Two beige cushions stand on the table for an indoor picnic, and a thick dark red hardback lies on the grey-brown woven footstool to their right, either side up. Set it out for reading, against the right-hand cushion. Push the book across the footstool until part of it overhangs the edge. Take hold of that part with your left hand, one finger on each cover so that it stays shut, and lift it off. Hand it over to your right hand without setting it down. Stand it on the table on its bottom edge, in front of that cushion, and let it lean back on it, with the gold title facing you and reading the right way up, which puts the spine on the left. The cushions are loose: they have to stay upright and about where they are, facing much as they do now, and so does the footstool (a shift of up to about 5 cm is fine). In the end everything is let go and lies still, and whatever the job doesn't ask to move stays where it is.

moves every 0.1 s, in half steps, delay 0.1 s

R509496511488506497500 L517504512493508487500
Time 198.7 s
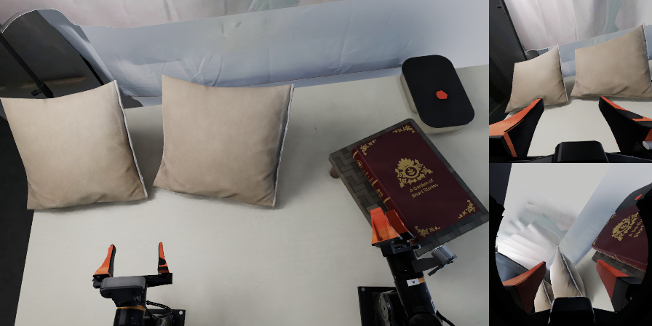C565 R564680302478494597556581517100 L425690286489517598598519508100

R518490524477512491500 L535510526487514474500
R525484533469514491500 L552510536484520464500
R528480537465516488500 L560500539484520458500
R534482540463514490500 L566492541485518456500
R538484542463514490500 L570488544485518456500
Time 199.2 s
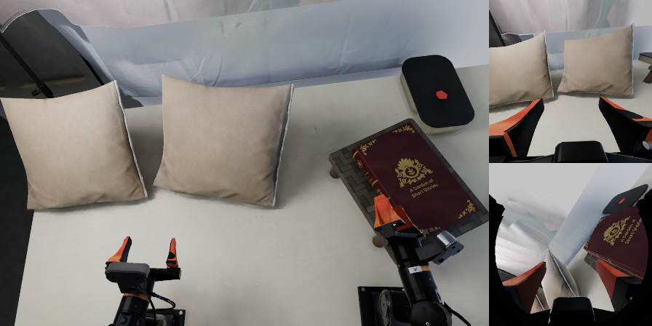C565 R568678307486513598560580498100 L433694291504530595600503495100

R542488543463514492500 L576488544485516456500
R546490541463514492500 L580486545485516456500
R535492528475510493500 L557486534492510467500
R537494526477510493500 L559486533491508469500
R543494531472512495500 L567488535488510466500
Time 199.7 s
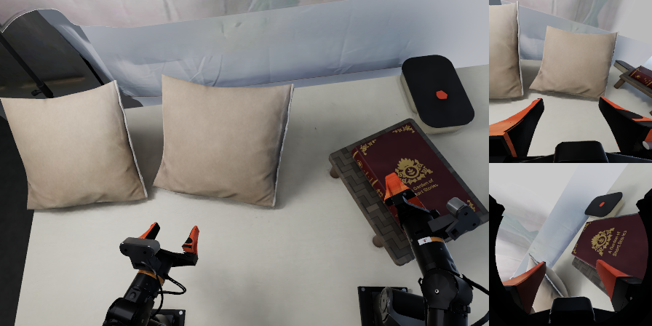C565 R575677314496536593563573475100 L447694299523538589596477485100

R539494528476512495500 L561486533489510471500
R543494527476512495500 L567486533489510469500
R547498529475512493500 L577488533489512471500
R543498527476510495500 L573488530491512471500
R547498527477512493500 L577488531491512471500
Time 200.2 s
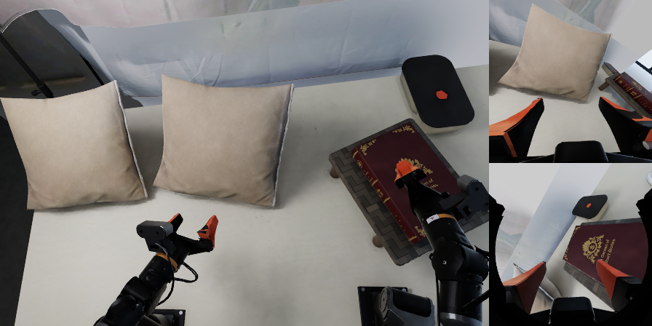C565 R583676319503552585562565457100 L460694305536542583589457483100

R549500527477514493500 L583490531489512469500
R550500526477514493500 L581490529489512471500
R552502526477514493500 L584490527489512471500
R552504526477514493500 L588494526489514471500
R552504524477514493500 L588492524489512471500
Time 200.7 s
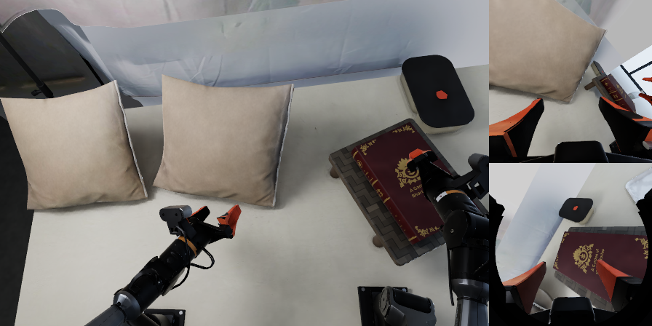C565 R591677324511565576561556444100 L473695310548543577579441483100

R552504524477514491500 L590494522489512471500
R554506524477514491500 L592496522489512471500
R552508524477514491500 L588496520489512471500
R552508524477514491500 L591498518487512468500
R552510524477516491500 L593498514487514468500
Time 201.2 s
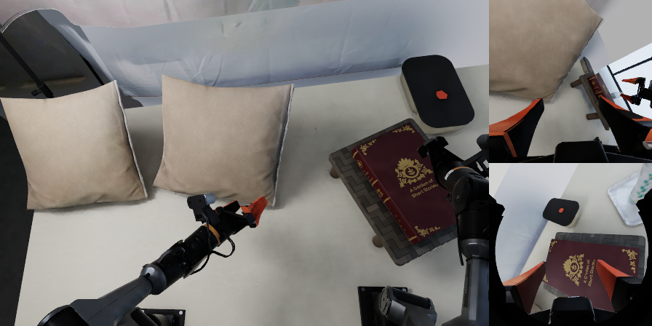C565 R600679329520576561558542430100 L490697314561540569566427484100

R548510521479516492500 L589500512487514470500
R546512523477516489500 L591500510487514470500
R546512523477516487500 L594502508485514470500
R542512523479514488500 L588502506487514470500
R542512523479514488500 L588504502485514470500
